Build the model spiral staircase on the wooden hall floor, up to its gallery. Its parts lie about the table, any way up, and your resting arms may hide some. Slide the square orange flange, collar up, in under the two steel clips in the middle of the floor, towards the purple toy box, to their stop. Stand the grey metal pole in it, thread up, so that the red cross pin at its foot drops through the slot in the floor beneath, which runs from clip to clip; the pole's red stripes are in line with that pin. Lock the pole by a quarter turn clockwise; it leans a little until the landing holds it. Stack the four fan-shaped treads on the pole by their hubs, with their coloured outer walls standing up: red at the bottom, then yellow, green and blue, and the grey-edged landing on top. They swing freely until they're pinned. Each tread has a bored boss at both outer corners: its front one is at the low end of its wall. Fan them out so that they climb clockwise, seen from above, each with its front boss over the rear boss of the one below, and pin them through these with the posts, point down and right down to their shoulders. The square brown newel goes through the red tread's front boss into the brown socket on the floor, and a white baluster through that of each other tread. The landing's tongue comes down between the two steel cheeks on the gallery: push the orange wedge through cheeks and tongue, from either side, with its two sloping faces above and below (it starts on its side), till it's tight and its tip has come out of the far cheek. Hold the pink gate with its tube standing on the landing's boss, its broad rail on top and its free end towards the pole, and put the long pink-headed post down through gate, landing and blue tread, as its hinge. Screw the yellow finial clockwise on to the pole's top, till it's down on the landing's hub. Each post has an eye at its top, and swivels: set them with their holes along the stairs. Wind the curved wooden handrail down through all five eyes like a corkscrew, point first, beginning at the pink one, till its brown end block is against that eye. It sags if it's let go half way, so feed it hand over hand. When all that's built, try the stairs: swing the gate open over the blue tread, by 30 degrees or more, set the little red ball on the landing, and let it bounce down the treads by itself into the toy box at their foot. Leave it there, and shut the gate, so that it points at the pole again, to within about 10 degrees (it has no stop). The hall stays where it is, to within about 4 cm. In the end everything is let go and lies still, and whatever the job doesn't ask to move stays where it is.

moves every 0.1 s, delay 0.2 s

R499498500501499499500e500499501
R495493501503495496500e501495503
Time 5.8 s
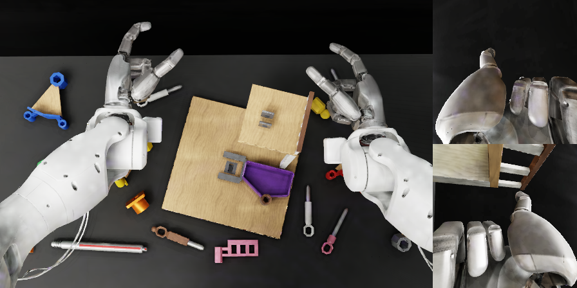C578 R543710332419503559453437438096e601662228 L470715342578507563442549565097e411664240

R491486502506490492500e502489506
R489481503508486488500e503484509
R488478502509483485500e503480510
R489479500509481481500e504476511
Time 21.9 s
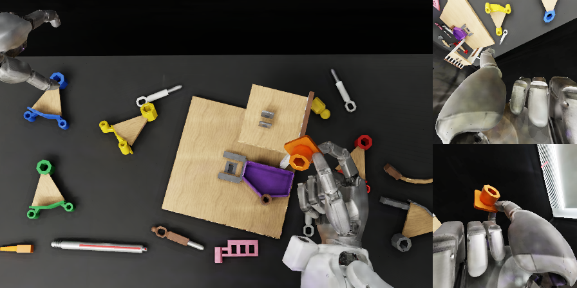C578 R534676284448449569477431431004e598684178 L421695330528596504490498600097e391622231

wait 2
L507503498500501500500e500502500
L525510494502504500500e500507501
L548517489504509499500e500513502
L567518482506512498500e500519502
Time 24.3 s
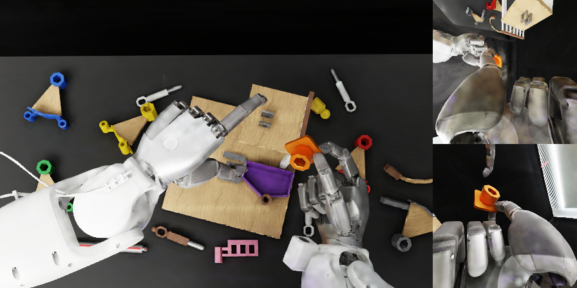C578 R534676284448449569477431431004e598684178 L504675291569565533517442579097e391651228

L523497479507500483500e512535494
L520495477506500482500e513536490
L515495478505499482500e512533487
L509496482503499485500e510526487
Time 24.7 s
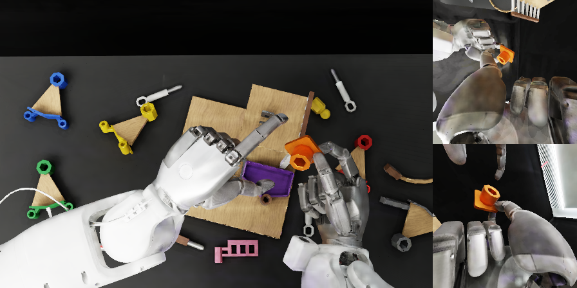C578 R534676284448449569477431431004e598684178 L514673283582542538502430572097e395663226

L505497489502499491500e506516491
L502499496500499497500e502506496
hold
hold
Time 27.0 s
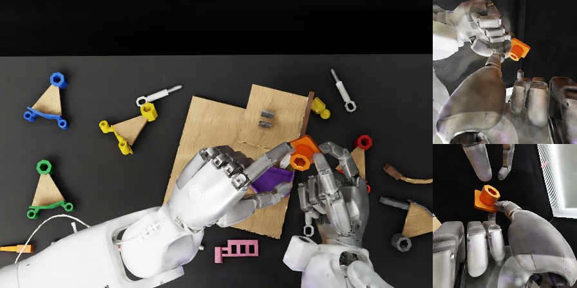C578 R534676284448449569477431431004e598684178 L518673279588529537496426567053e400671224

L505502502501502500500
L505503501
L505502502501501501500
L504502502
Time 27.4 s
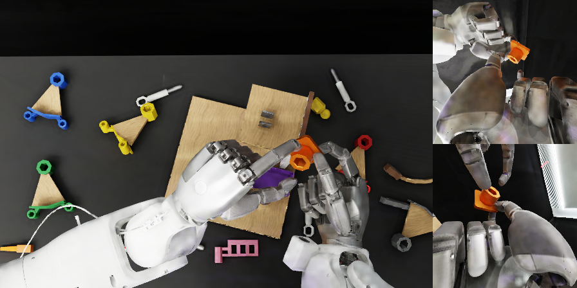C578 R534676284448449569477431431004e598684178 L520673280589529535498425566053e402672225

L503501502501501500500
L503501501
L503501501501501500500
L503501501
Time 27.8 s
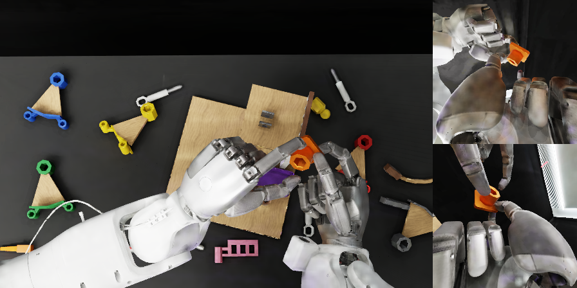C578 R534676284448449569477431431004e598684178 L521674281589529535499424565053e403673226

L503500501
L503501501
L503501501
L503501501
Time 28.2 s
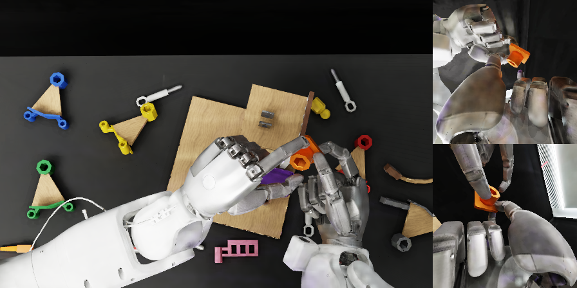C578 R534676284448449569477431431004e598684178 L523674282589529534500424565053e404673226

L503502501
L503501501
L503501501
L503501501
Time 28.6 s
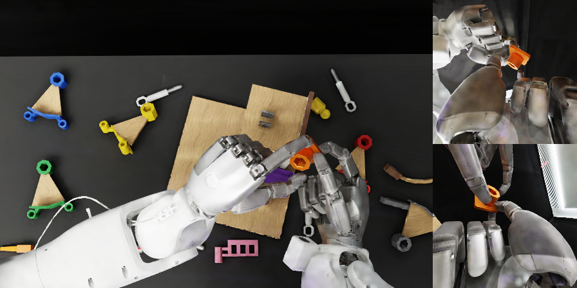C578 R534676284448449569477431431004e598684178 L524675282589529534500424565053e405674227

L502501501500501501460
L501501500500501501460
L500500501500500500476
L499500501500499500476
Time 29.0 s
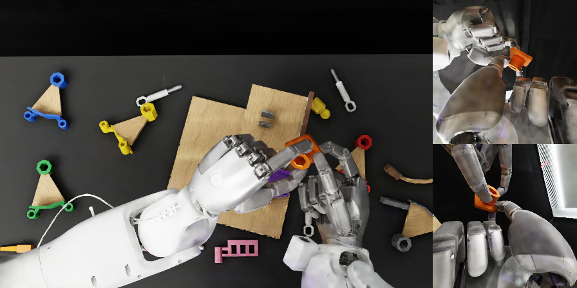C578 R534675284449449569477431431005e598684178 L525675282590530533501424565028e406674228

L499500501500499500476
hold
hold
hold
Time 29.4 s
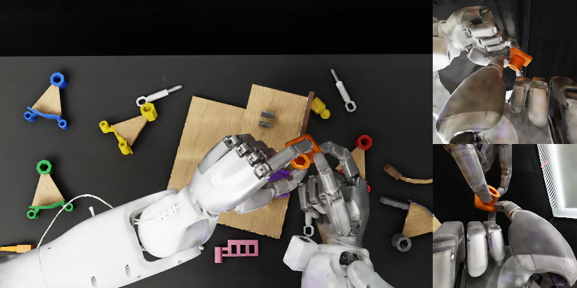C578 R534676284449449569477431431005e597685177 L525675282589530534501424565028e406674228

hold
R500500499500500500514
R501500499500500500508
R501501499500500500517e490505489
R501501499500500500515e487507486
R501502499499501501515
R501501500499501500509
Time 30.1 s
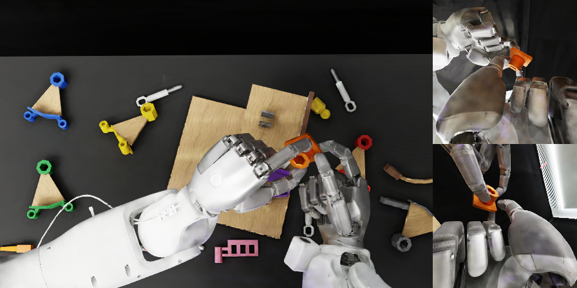C578 R535676284448449568477431431021e596685175 L525675282589530534500424565028e406674228

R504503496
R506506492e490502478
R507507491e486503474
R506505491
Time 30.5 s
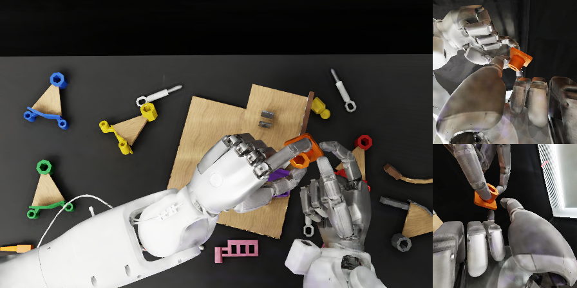C578 R536677282448449569476431431029e594685171 L525675282589530534500424565028e406674228

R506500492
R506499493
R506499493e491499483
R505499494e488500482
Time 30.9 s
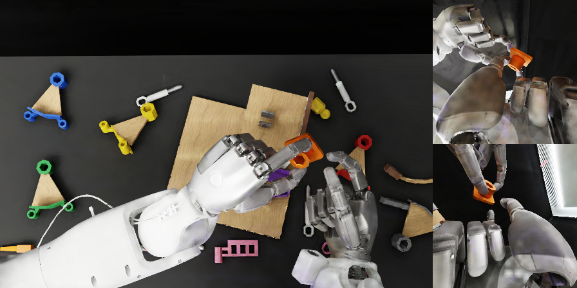C578 R539678279449449569476431432029e592685164 L525675282589530534500424565028e406674228

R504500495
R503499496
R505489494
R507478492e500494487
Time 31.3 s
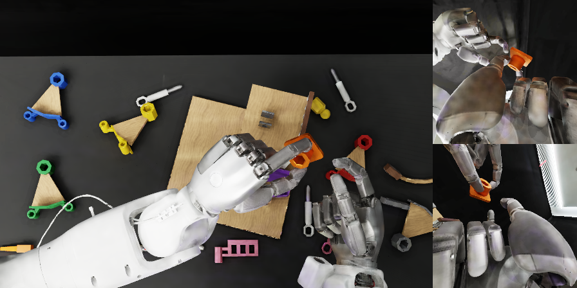C578 R541676276449449569477431432029e590684158 L525675282589530534500424565028e406674228

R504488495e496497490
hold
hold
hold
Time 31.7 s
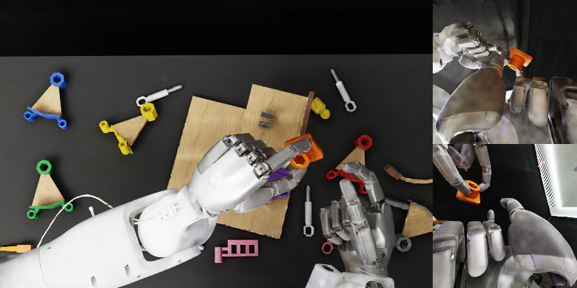C578 R542671274449449569477431432029e591682157 L525675282589530534500424565028e406674228

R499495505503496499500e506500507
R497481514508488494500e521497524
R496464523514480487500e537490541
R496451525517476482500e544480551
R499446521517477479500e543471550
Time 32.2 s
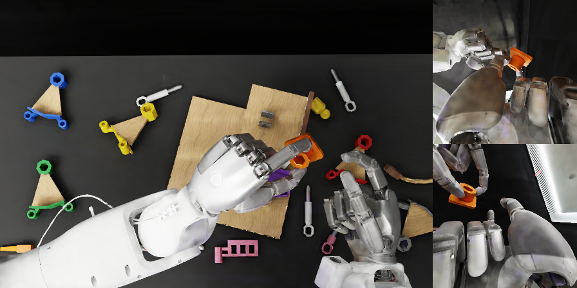C578 R541663280433448552484442421029e599679165 L525675282589530534500424565028e406674228

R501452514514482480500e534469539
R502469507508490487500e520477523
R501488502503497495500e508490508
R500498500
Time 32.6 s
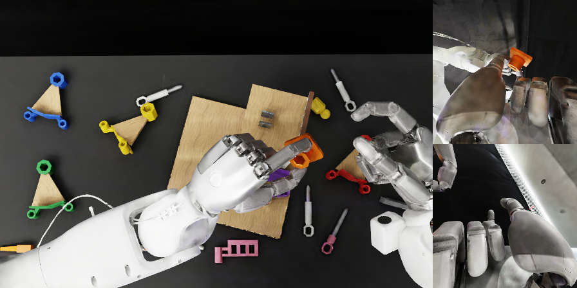C578 R541644287410461522494461408029e612670181 L525675282589530534500424565028e406674228

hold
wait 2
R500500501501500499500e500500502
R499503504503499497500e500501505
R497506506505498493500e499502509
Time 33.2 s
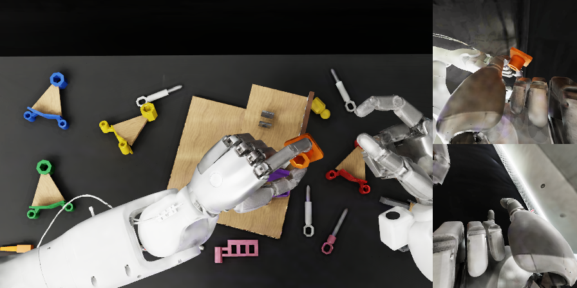C578 R541644287410463522494462408029e614669183 L525675282589530534500424565028e406674228

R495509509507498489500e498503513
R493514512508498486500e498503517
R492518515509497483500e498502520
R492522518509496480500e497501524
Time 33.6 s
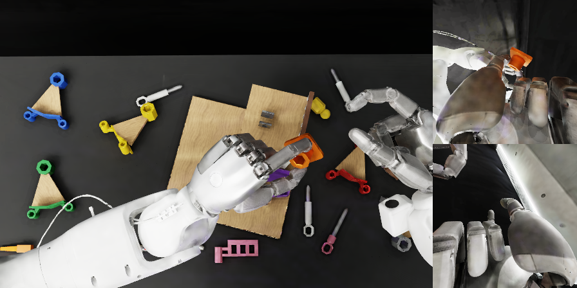C578 R539648291404476516491473404029e613669188 L525675282589530534500424565028e406674228

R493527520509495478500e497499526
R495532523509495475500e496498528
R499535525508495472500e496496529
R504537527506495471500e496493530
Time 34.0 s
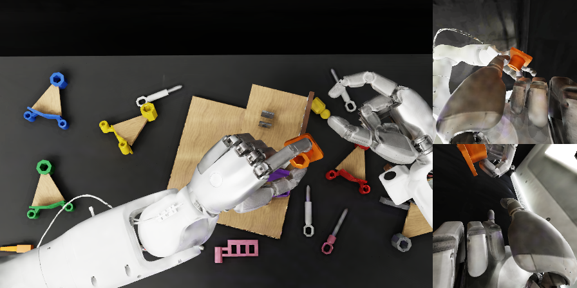C578 R535663301401515507492490401029e612668201 L525675282589530534500424565028e406674228

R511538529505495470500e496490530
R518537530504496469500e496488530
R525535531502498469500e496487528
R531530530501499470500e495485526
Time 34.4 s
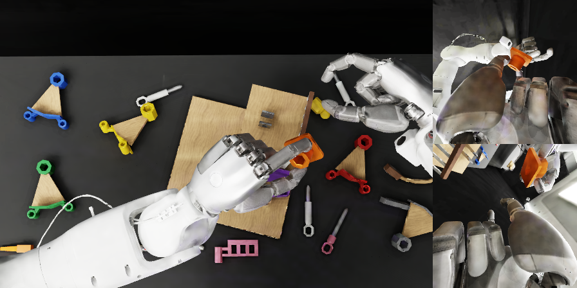C578 R541681313419559503496499400029e610664213 L525675282589530534500424565028e406674228

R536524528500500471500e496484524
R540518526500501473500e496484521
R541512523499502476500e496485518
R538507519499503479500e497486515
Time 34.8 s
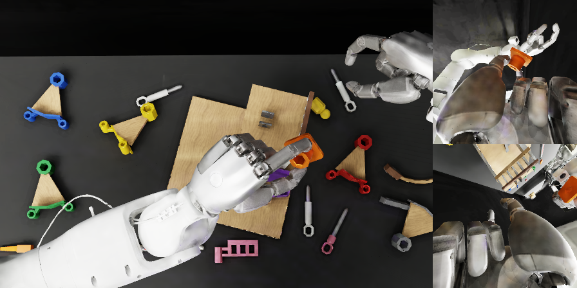C578 R555692324448585503495500400029e608659222 L525675282589530534500424565028e406674228

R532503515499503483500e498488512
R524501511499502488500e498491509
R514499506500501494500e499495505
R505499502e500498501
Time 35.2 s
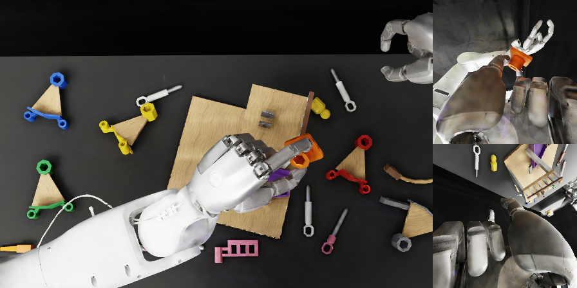C578 R570694331473596502491500400029e607654227 L525675282589530534500424565028e406674228

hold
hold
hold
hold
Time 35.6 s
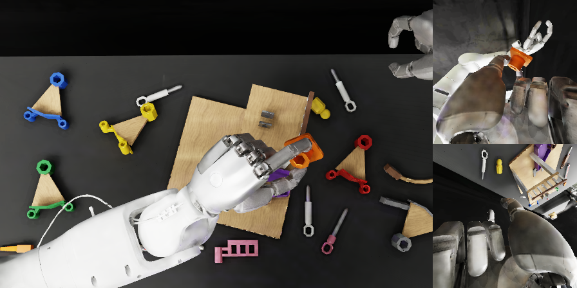C578 R571694331474596502491500400029e607653228 L525675282589530534500424565028e404674225

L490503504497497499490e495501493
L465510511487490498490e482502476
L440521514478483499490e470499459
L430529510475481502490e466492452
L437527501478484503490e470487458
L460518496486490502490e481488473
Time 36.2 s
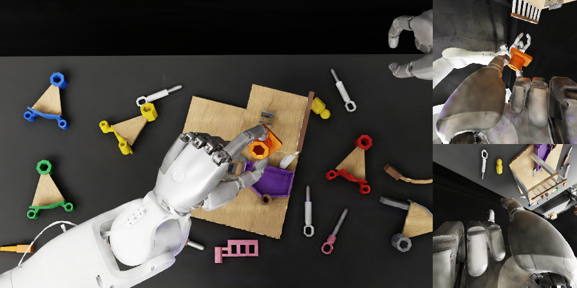C578 R571694331474596502491500400029e607653228 L499683287580541544481447583028e395673213

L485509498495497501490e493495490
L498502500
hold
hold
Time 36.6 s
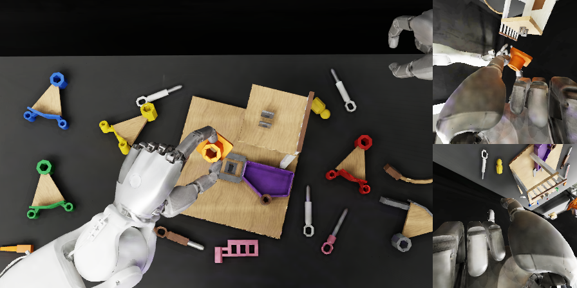C578 R571694331474596502491500400029e607653228 L492687287577546545478454586028e390670206

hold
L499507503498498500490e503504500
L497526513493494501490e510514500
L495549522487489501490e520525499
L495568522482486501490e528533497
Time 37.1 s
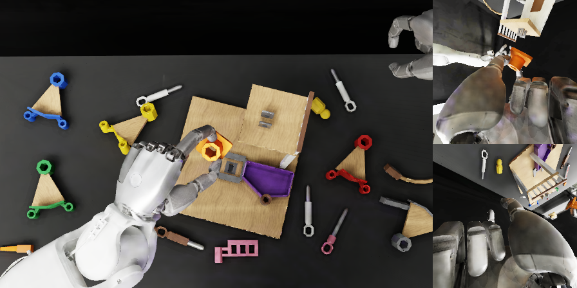C578 R571694331474596502491500400029e607653228 L491692290574549546474458587028e393674206

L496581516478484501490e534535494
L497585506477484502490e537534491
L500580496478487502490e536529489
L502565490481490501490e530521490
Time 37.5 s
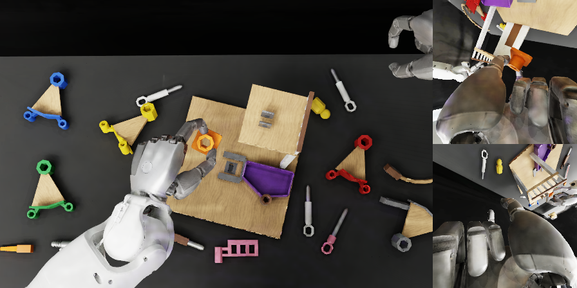C578 R571694331474596502491500400029e607653228 L489726297561565544454485587028e405686204

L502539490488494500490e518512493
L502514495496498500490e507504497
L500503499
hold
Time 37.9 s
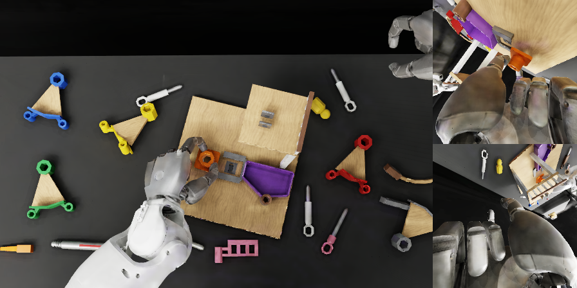C578 R571694331474596502491500400029e607653228 L489744294557574537445500584028e414693201

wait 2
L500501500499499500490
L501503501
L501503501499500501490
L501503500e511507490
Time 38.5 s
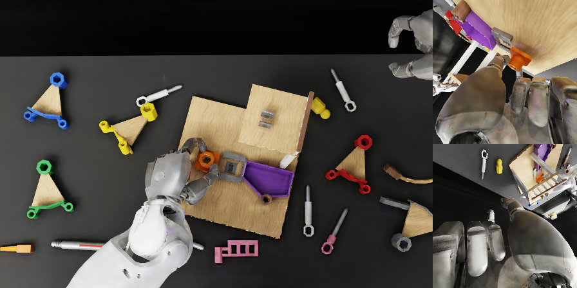C578 R571694331474596502491500400029e607653228 L489745294556574537445500583028e415694200

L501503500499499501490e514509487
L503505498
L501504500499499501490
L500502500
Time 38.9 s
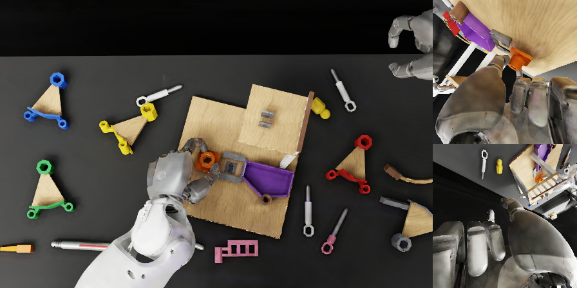C578 R571694331474596502491500400029e607653228 L489746294555575536444501583028e419696197

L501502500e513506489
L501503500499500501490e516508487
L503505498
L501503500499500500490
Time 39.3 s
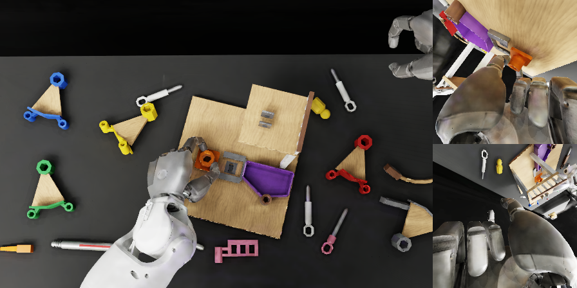C578 R571694331474596502491500400029e607653228 L490747294553577536443501582028e422697195

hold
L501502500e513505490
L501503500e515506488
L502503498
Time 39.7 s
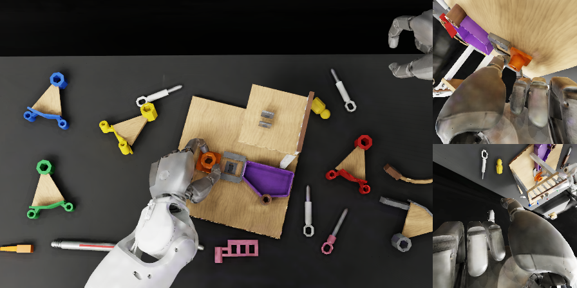C578 R571694331474596502491500400029e607653228 L489748295553577536443501582028e424698194

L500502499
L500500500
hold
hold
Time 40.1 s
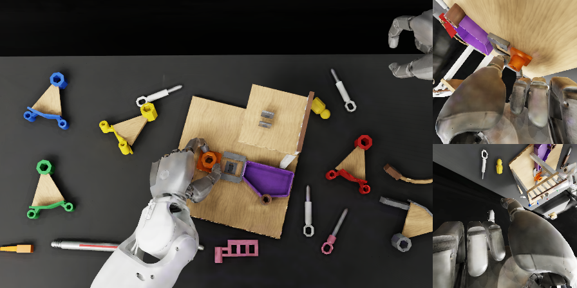C578 R571694331474596502491500400029e607653228 L490748294554577535443501582028e427699192

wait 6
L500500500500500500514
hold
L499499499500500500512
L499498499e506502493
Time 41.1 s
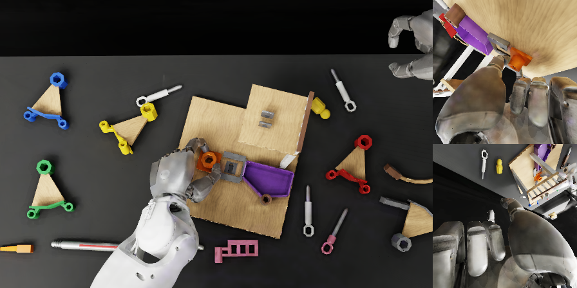C578 R571694331474596502491500400029e607653228 L490748294553577535443502582033e427699191

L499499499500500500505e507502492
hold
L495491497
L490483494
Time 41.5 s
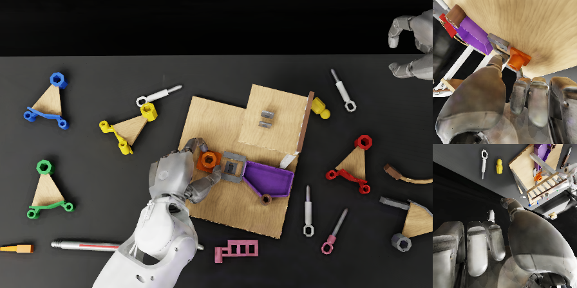C578 R571694331474596502491500400029e607653228 L489747294553577535443502582039e427699189

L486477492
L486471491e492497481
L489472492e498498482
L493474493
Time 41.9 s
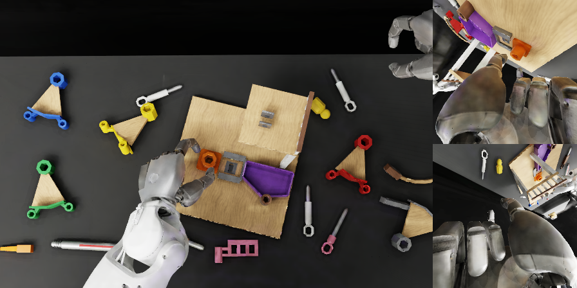C578 R571694331474596502491500400029e607653228 L484738291553577535443501582039e424698185

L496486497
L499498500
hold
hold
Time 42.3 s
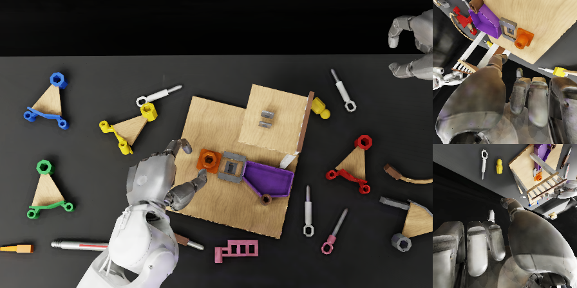C578 R571694331474596502491500400029e607653228 L482731289553577535443502582039e422698183

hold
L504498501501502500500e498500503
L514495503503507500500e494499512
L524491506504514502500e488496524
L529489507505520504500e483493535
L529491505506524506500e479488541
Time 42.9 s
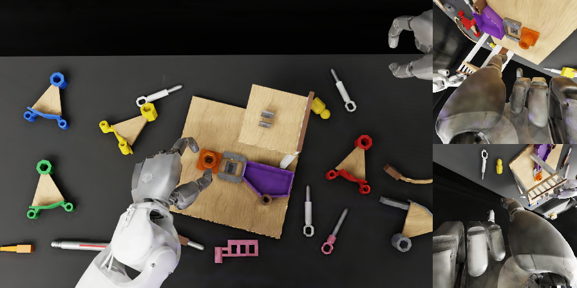C578 R571694331474596502491500400029e607653228 L488729291556576531453498588039e419696188

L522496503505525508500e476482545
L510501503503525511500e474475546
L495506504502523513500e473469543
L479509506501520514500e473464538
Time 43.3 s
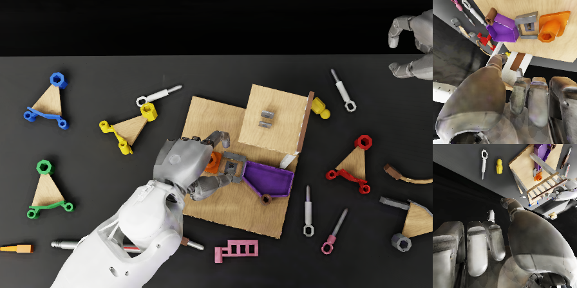C578 R571694331474596502491500400030e607653228 L499728291556582514491490599039e410689205

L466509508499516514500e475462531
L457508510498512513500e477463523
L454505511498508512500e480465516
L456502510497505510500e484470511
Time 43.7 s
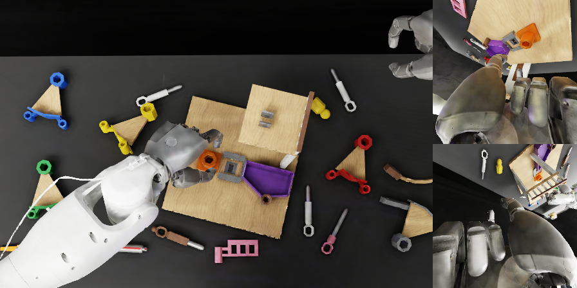C578 R571694331474596502491500400030e607653228 L486733294540592499519493598039e400674219

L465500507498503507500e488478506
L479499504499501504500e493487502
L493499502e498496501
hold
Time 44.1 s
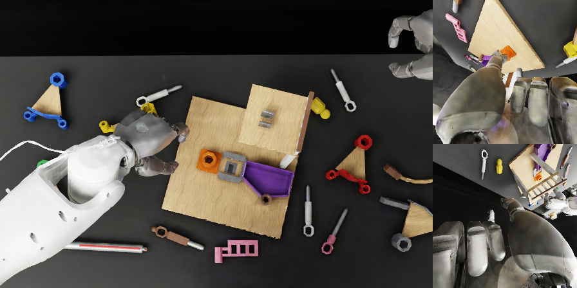C578 R571694331474596502491500400030e607653228 L472733297529596495524498597039e395665223

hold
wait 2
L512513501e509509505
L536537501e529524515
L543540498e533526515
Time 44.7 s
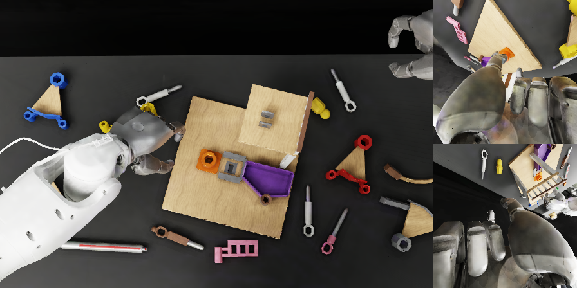C578 R571694331474596502491500400030e607653228 L473735298529596494524498597039e397666225

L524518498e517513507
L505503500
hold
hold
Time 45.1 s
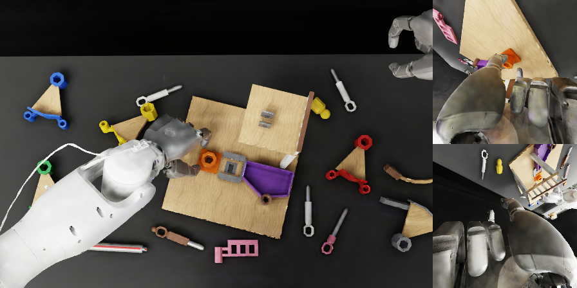C578 R571694331474596502491500400030e607653228 L484746297529596494524499597039e404672228

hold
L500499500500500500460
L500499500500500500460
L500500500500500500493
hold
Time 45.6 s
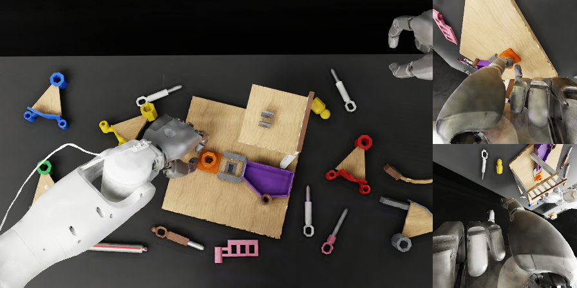C578 R571694331474596502491500400030e607653228 L484746297529596494524499597000e404672228

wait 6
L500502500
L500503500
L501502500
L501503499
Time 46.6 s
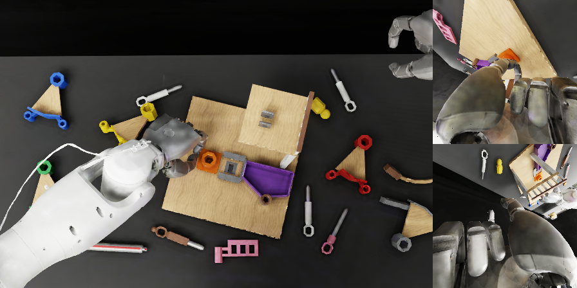C578 R571694331474596502491500400030e607653228 L484746297529596494524499597000e404672228

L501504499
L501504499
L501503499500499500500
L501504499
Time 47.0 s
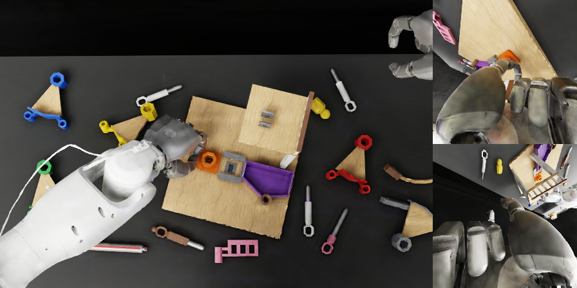C578 R571694331474596502491500400030e607653228 L484747297529596494524499597000e405673228

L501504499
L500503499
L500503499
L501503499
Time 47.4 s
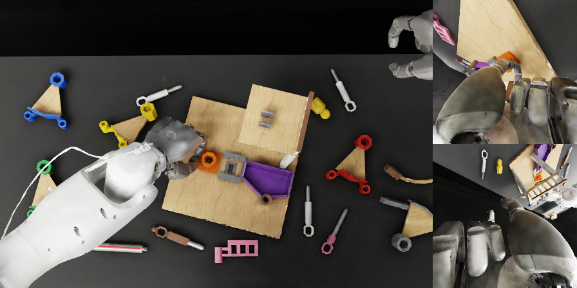C578 R571694331474596502491500400030e607653228 L484749297529596495523499597000e405673228

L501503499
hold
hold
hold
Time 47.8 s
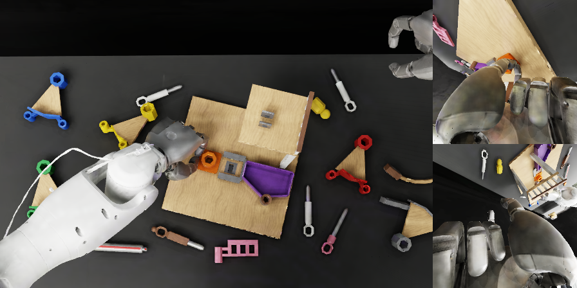C578 R571694331474596502491500400030e607653228 L484750297529596495523499597000e406674228

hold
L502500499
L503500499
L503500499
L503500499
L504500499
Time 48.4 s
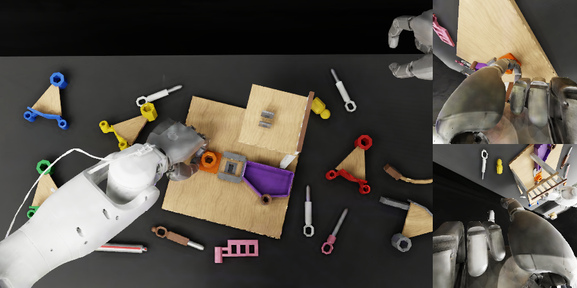C578 R571694331474596502491500400030e607653228 L485750296529596495523499597000e406674228

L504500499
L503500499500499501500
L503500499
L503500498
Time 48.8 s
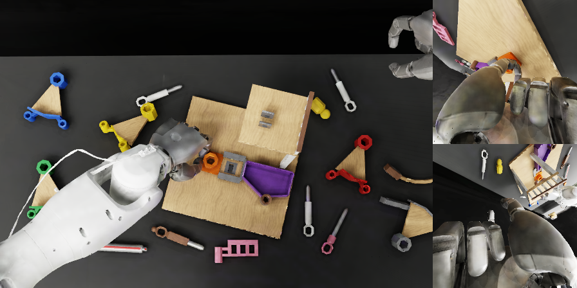C578 R571694331474596502491500400030e607653228 L487750296528596495523499597000e407674228

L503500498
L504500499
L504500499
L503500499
